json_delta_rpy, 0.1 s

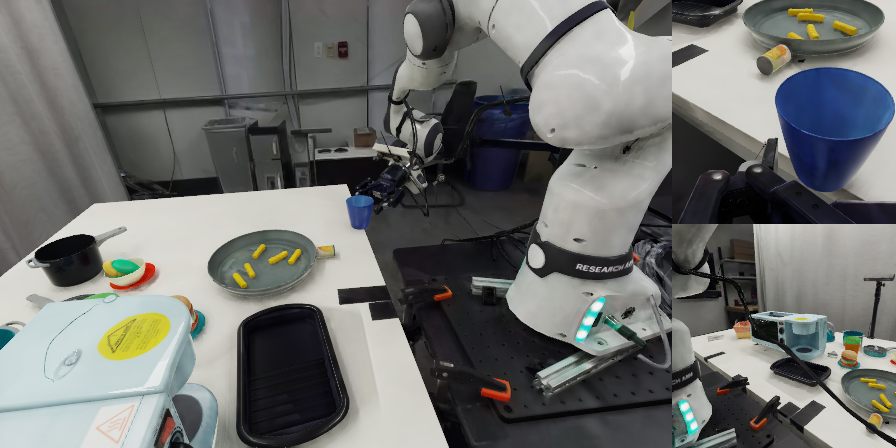R 234 -474 49, 74 54 -40, 58 -81 -2, 88. Camera 376 377 461, -6 -88 -47, -100 9 -4

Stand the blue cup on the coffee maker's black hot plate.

{"arm": {"position": {"x": 2.7, "y": 1.8, "z": -1.5}}}
